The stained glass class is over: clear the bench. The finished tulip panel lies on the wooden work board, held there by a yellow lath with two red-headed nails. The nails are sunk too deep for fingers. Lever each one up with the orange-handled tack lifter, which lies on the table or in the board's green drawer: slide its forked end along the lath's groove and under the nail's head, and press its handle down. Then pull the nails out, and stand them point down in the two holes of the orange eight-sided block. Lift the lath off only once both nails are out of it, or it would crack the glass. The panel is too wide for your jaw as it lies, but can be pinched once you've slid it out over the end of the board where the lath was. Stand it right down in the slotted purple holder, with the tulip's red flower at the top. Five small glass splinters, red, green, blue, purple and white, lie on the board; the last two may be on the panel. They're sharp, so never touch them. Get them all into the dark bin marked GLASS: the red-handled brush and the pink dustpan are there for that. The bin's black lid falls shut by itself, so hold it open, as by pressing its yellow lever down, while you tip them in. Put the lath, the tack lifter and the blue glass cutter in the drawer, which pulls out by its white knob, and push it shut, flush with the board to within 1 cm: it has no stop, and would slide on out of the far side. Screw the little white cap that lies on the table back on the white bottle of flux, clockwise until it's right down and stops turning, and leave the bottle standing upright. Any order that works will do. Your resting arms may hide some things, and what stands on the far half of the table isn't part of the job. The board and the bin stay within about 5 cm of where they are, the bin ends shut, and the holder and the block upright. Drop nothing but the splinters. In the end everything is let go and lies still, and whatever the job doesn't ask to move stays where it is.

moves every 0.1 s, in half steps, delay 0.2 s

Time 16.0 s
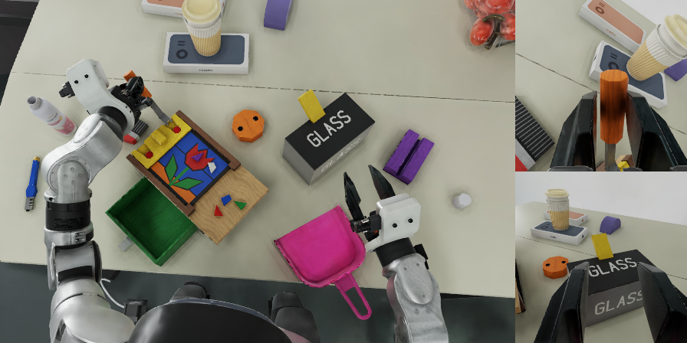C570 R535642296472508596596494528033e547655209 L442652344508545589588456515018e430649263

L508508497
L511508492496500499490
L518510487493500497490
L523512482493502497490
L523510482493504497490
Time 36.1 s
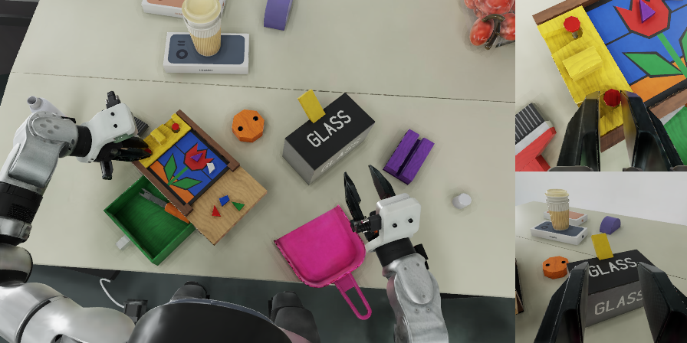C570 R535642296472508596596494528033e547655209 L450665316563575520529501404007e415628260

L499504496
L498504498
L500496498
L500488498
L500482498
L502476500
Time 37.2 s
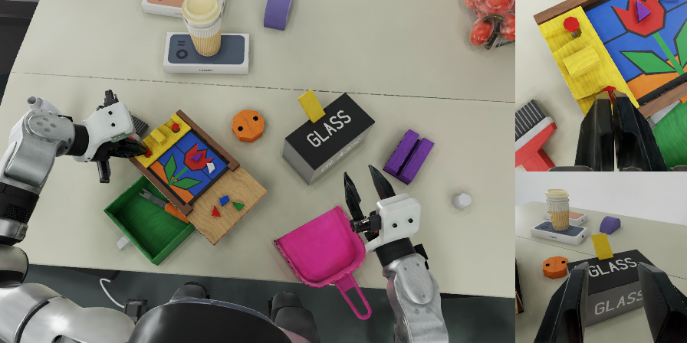C570 R535642296472508596596494528033e547655209 L449663316562576520529501404000e414627260

L503492504
L502494502
L502496502
hold
hold
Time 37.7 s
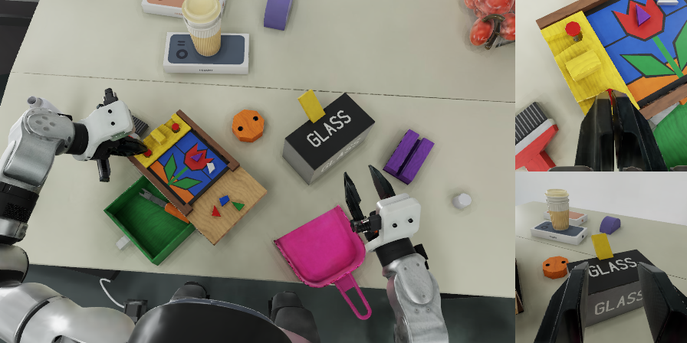C570 R535642296472508596596494528033e547655209 L450662316562576520529501404000e414626260

hold
L500490500
L500480500
L519474517498494500518
L537476534498488500518
L549488548496482501522
L548502552494480503512
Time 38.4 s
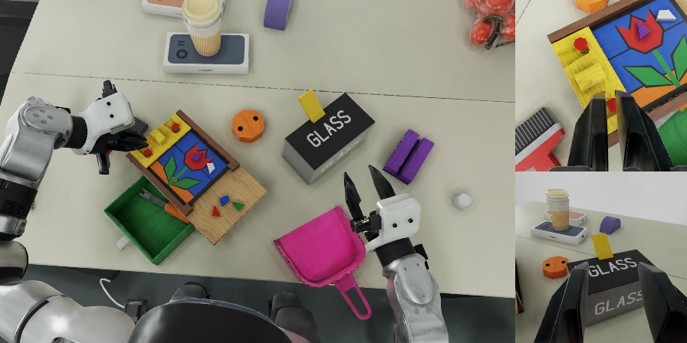C570 R535642296472508596596494528033e547655209 L452657318563574522530502405011e415625262

L532508541494482503506
L515512528495486505500
L502512514497492505500
L501508506
L498506502
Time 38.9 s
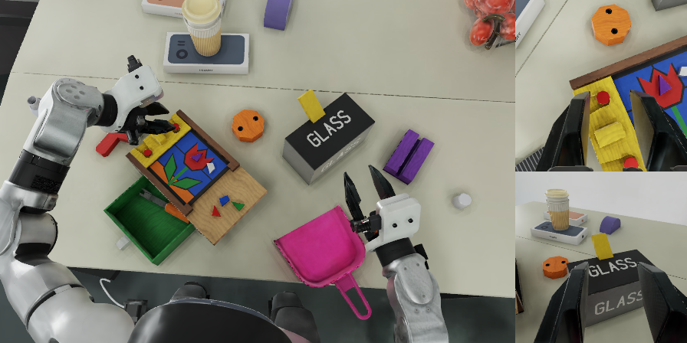C570 R535642296472508596596494528033e547655209 L462656327562574526540500408028e422626270

L500506500
L500504500
L500504500
L500504500
hold
hold
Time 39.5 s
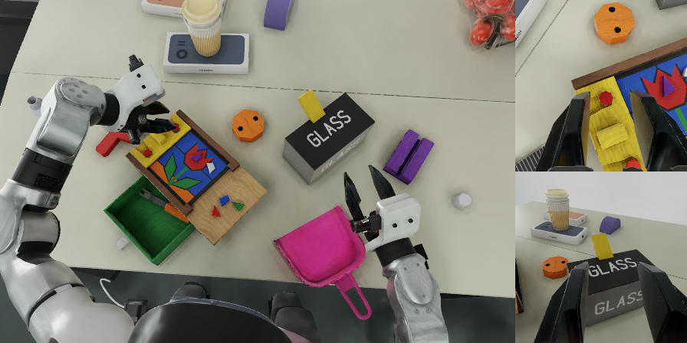C570 R535642296472508596596494528033e547655209 L461656328561575527541500409028e423626270

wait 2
L500508502
L501518504
L501532504502498502500
L498542502
L500536502
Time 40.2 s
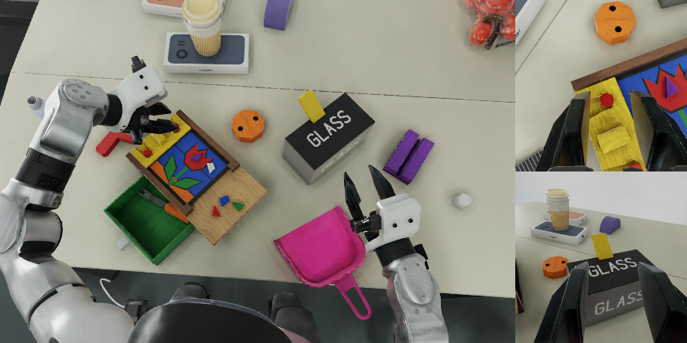C570 R535642296472508596596494528033e547655209 L462658328560575527541500409028e423627271

L505526503
L498516502
L498510500
L498504500498500500472
L498504498498500500472
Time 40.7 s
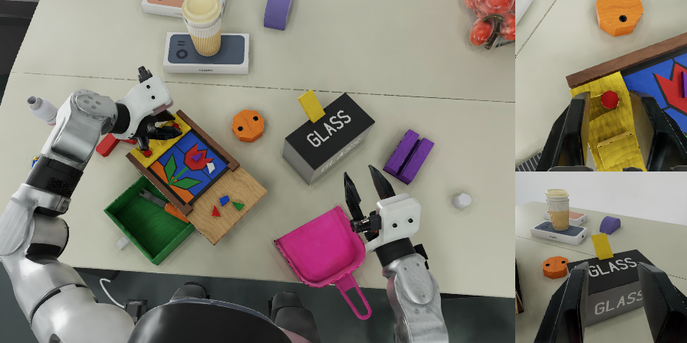C570 R535642296472508596596494528033e547655209 L462664328560575528541501409028e424630270

L500502498500500500486
L500502498500500500489
L500502498500500500489
L500502498498500500489
L500492498
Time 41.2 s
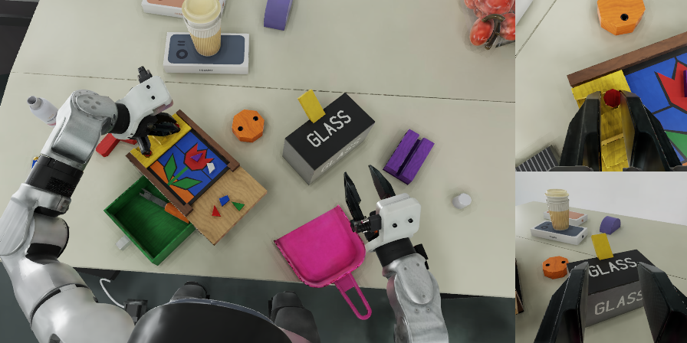C570 R535642296472508596596494528033e547655209 L462665329559575528542501409012e424630270

L500480498
L500460498
L498440500
L500442502
L502460500
L502478498
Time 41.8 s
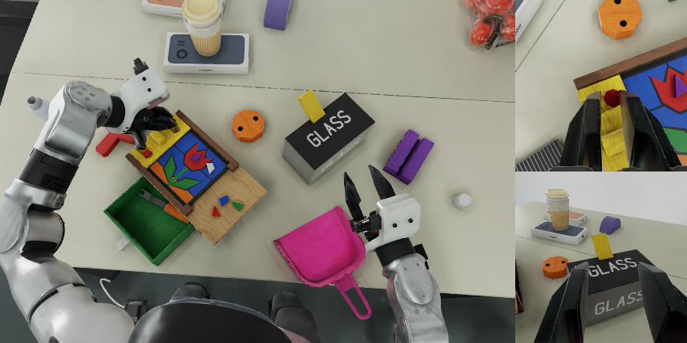C570 R535642296472508596596494528033e547655209 L461657329558576528542502409012e423627271

L502488500
L502494500
L502494502
L502494502
L500494502
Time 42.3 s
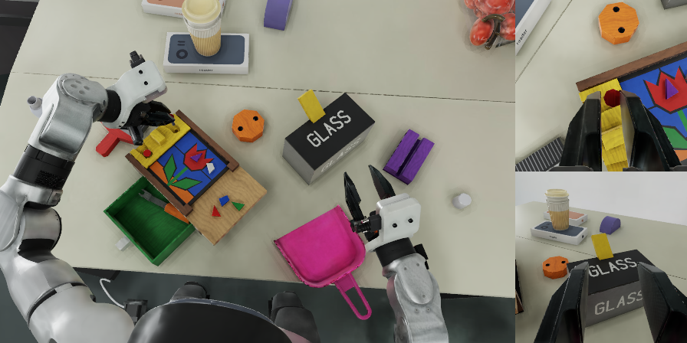C570 R535642296472508596596494528033e547655209 L461655328558576528542501409012e423625271

hold
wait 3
L511496502502498498490
L519494507502496498490
L548494516502490500490
L572494526502486500490
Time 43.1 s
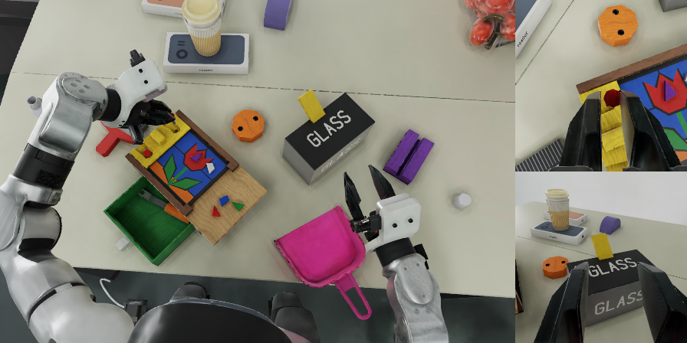C570 R535642296472508596596494528033e547655209 L463654329559576529543501410012e426625273

L595510534500480500490
L604526538498474500490
L601544543498470502490
L594554546501470504490
L571558542501474504490
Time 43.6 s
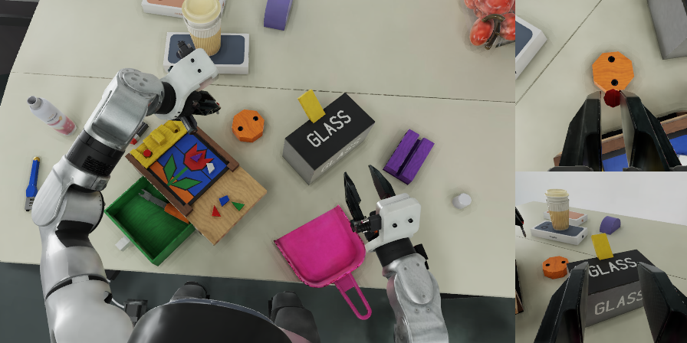C570 R535642296472508596596494528033e547655209 L486657335557574535553499415012e439628279

L555558535503478504490
L523546524505486503490
L509534515505494503490
L499516508
L504508501
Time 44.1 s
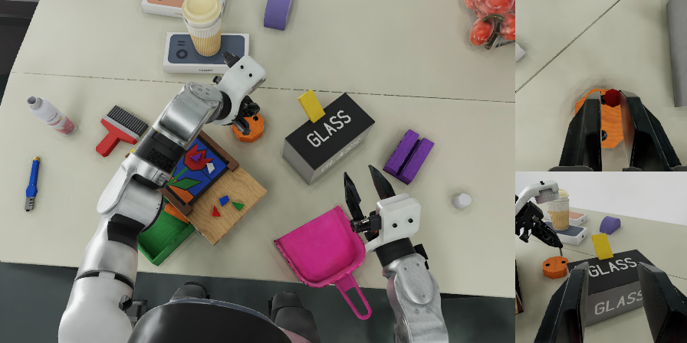C570 R535642296472508596596494528033e547655209 L497668341551575543565499424012e454632281

L504502499
L506502499
L506500499
L506502499
L504500499
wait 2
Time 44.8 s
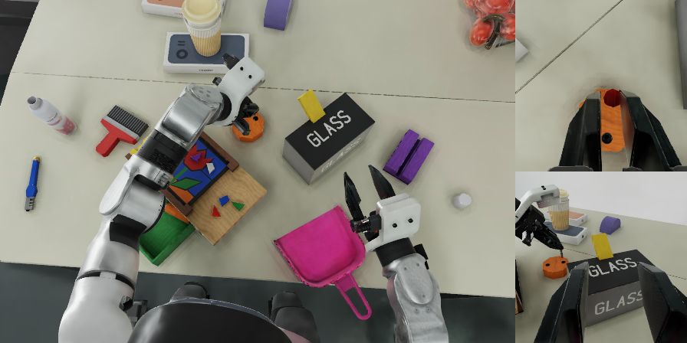C570 R535642296472508596596494528033e547655209 L497670341550575543565500424012e454633281

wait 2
L500504500
L498510500
L498510500
L498508500
L498510500
L498514498
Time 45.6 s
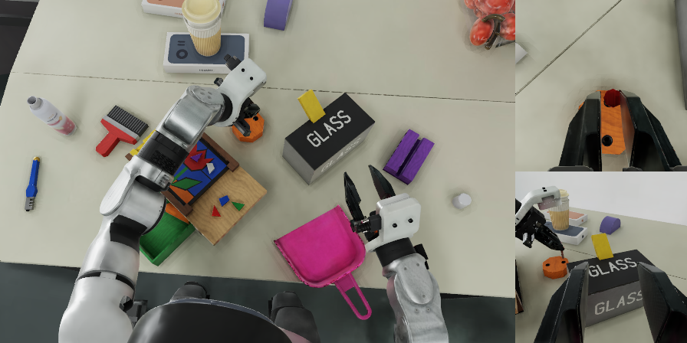C570 R535642296472508596596494528033e547655209 L498670341550575543564501423012e455633281

L498518500
L496520501
L496518501
L496520499
L498520498
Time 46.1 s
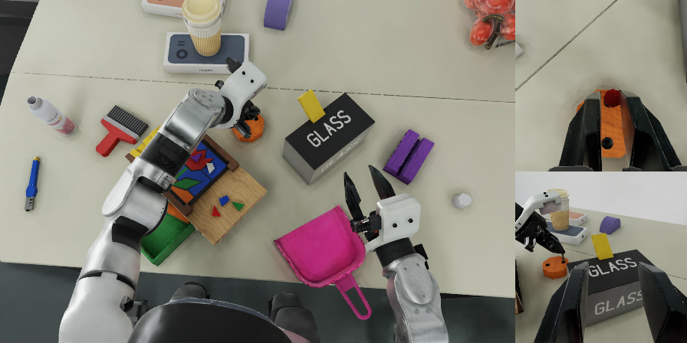C570 R535642296472508596596494528033e547655209 L498673341550575543564501423012e455634281

L496518501
L496512501
L496508501
L498506498
L498506498
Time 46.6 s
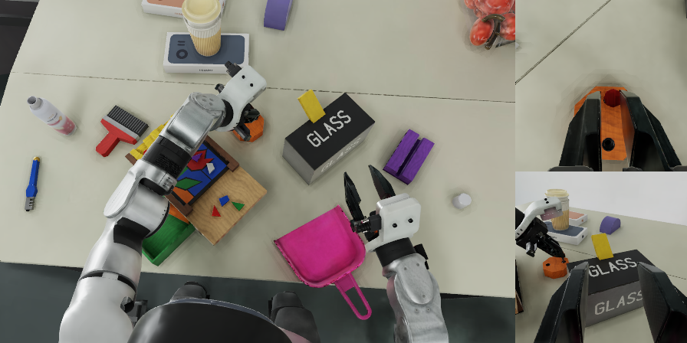C570 R535642296472508596596494528033e547655209 L498675342550575544564501423012e455635280

L498504498
L498504498
L498504498
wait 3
L498502500498500500517
L498500500500500500517
L500500500500500500513
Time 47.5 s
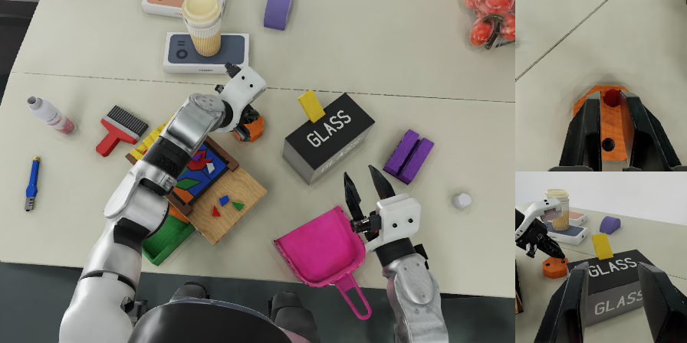C570 R535642296472508596596494528033e547655209 L497676341550575543564501424013e455635280

L504494501
hold
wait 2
L500486500
L500474498
L484452489
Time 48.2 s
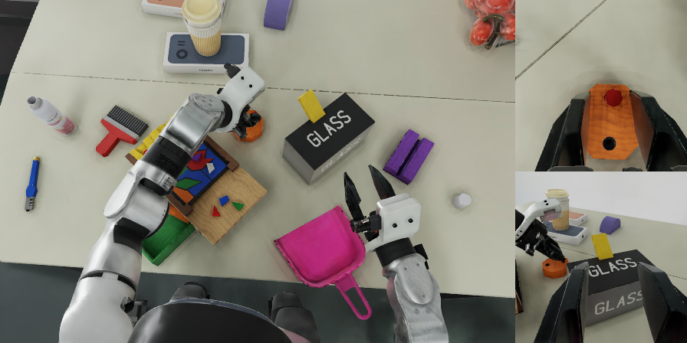C570 R535642296472508596596494528033e547655209 L497676341550575543565501424028e455635280

L470436481
L451438466
L439450454
L423456445498500498493
L418456440497500496493
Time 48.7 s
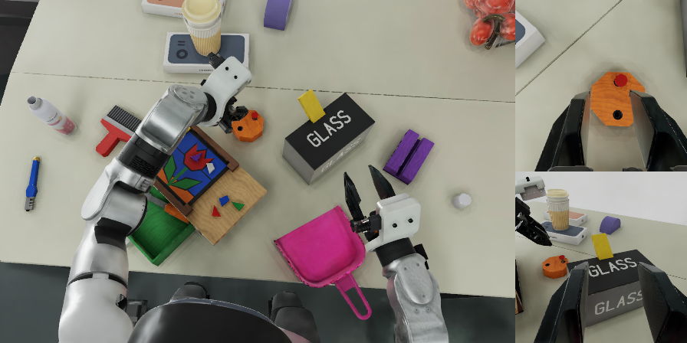C570 R535642296472508596596494528033e547655209 L489665339548575545565503424028e446634280

L408458431497498496491
L400456429499498496495
L401460422501496496492
L403464422501494496494
L420474427503494493493
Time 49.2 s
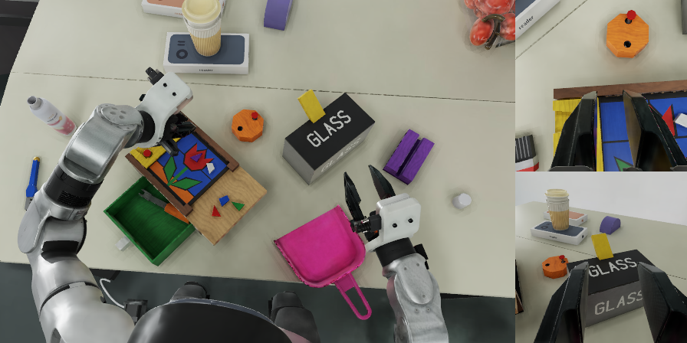C570 R535642296472508596596494528033e547655209 L466658325546577545567502426016e427634270

L428480436505490495500
L444498437507486495500e458510414
L452510436508482497500e470520410
L474530436508478497495
L487542441509474496495
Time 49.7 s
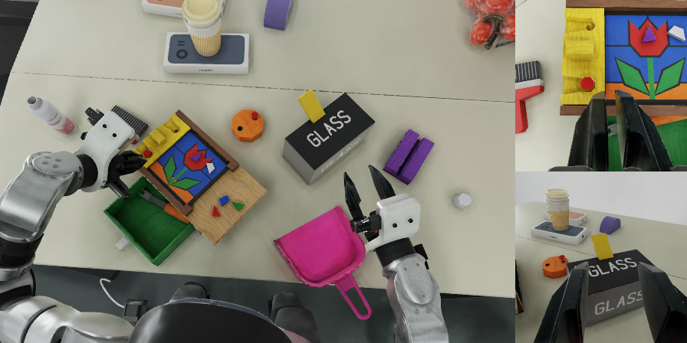C570 R535642296472508596596494528033e547655209 L448659306544577547574499433005e414638250

L506560452506474499500
L518568466505478503500e528550440
L523556480503484506500e519528460
L521546482498492502500
L512526488
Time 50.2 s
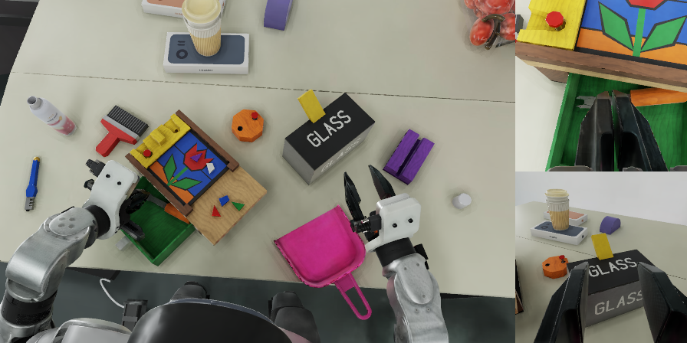C570 R535642296472508596596494528033e547655209 L450669298537572558584501445000e417649237

L502518487
L496510491
L494510491
L494510491
L494510491
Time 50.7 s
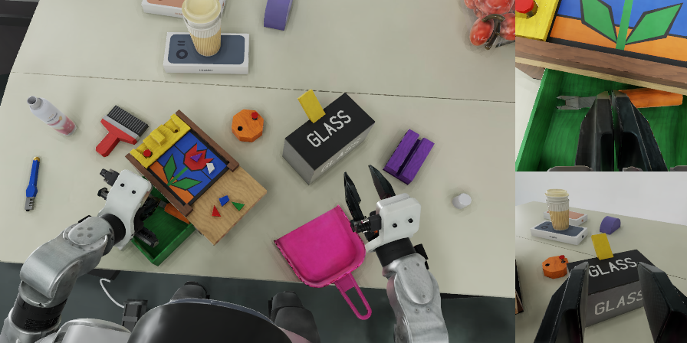C570 R535642296472508596596494528033e547655209 L453673297537572559584501446000e418650234

L497506492
L497504496
L497502496
hold
hold
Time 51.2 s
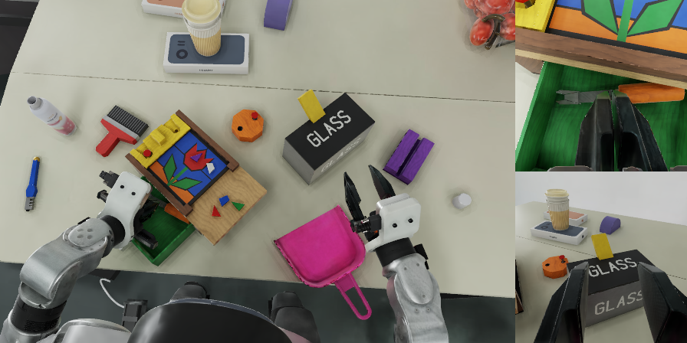C570 R535642296472508596596494528033e547655209 L452674296536573558585501447000e418650234

hold
hold
L503508506
L506518511500498500500
L511528516500496500500
L514534522
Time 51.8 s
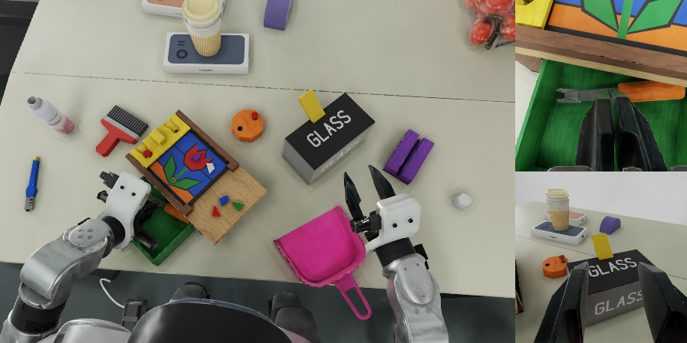C570 R535642296472508596596494528033e547655209 L453675296536573558585500447000e418650234

L514530520e497496509
L511524518e494494511
L510516512
L512512510
L503504504498502500500
